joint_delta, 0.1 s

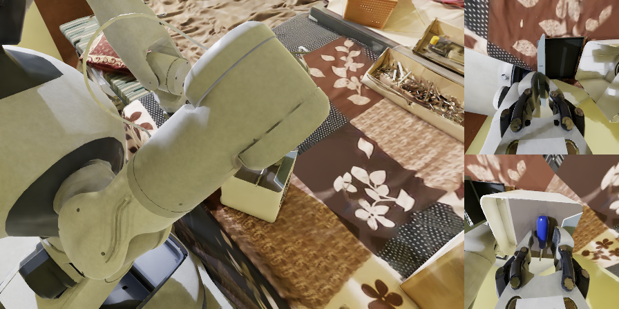R joints 60 -68 -78 -113 55 5 40, 389 -227 173, 13 7 -99, 41 -91 0, 35. L joints -33 -90 40 -109 -134 40 17, 318 5 120, 14 1 -99, 33 -94 4, 10. Camera -41 -502 839, 44 41 -80, 68 -73 0

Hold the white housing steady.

R497499498498500503498501 L489475502498478488506490
